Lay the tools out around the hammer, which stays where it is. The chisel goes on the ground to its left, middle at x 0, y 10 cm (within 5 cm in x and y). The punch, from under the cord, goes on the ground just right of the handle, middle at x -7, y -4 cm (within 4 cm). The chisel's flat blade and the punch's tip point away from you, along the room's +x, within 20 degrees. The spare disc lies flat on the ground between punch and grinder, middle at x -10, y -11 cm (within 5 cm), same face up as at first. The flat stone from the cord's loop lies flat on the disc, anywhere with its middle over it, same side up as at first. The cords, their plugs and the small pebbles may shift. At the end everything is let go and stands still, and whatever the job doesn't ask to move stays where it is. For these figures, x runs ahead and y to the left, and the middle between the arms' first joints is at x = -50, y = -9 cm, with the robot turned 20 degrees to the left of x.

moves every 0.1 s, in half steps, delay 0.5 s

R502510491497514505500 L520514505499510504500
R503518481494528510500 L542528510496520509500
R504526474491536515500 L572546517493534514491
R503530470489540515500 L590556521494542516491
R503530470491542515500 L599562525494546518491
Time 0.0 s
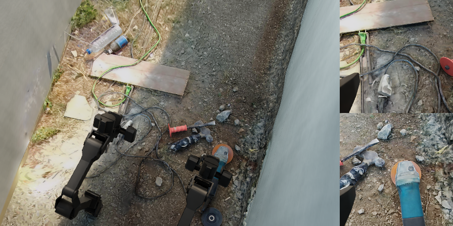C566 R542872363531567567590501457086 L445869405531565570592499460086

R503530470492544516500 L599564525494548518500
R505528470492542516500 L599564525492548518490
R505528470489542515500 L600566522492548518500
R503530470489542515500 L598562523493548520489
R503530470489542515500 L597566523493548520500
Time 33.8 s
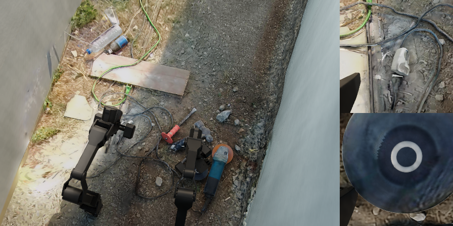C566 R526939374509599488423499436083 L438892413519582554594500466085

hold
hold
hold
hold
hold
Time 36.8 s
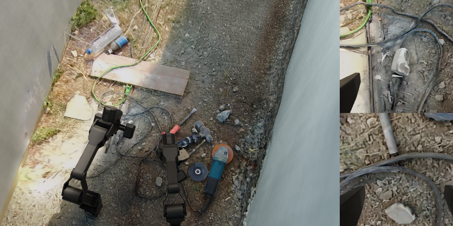C566 R498922366506600499564496423070 L438892413520582554594500466085

R466498478499438502500
R473498482499452502500
R487500489498476500500
R497502495498492500500
hold
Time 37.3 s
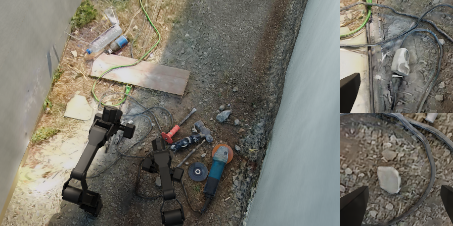C566 R488921360502600500598498480062 L438892413520582554594500466085

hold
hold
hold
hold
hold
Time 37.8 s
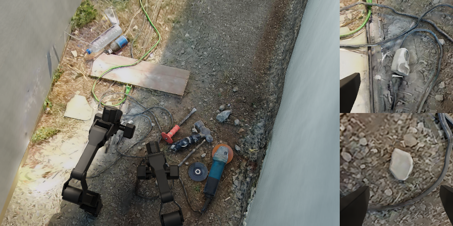C566 R484921358500600499600500501062 L438892413520582554594500466085

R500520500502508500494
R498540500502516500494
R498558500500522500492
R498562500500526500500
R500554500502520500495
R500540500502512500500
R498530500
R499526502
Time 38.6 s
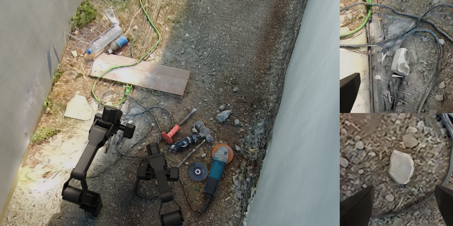C566 R484927358500600500600500493054 L438892413520582554594500466085

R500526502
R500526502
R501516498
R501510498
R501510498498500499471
